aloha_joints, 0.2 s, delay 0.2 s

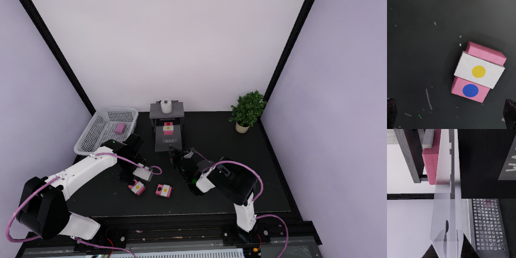R joints 48 111 40 71 17 91, 361 25 150, 86 51 0, 0 0 -100, 8. L joints -26 86 65 -64 2 83, 241 180 105, 5 -7 -100, -95 32 -7, 80. Camera -113 -54 847, 65 -4 -76, -4 -100 2
[-0.457, 1.504, 1.128, -1.113, 0.041, 1.442, 0.87, 0.844, 1.945, 0.702, 1.247, 0.304, 1.581, 0.09]

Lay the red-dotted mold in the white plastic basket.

[-0.463, 1.476, 1.278, -1.152, 0.062, 1.015, 0.87, 0.899, 1.889, 0.629, 1.258, 0.367, 1.591, 0.00]
